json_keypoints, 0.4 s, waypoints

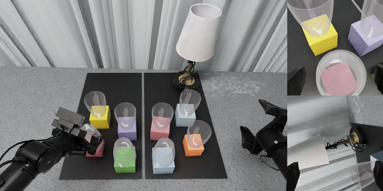R 279 -321 236, 95 0 -30, -30 20 -93, 99. L 268 195 138, 64 -29 -71, -39 -92 3, 95. Camera -22 4 699, 63 1 -77, 1 -100 0
{"right": {"points": [164.5, -321.9, 273.0, 296.5, -333.4, 291.8, 261.1, -309.2, 181.2]}, "left": {"points": [191.3, 229.8, 223.7, 245.4, 142.0, 139.4, 290.1, 248.3, 136.4]}}

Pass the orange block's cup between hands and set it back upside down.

{"right": {"points": [164.9, -322.1, 273.3, 297.1, -333.7, 292.5, 261.4, -309.4, 181.1]}, "left": {"points": [183.5, 222.6, 275.0, 237.2, 133.3, 190.6, 283.8, 243.4, 188.4]}}
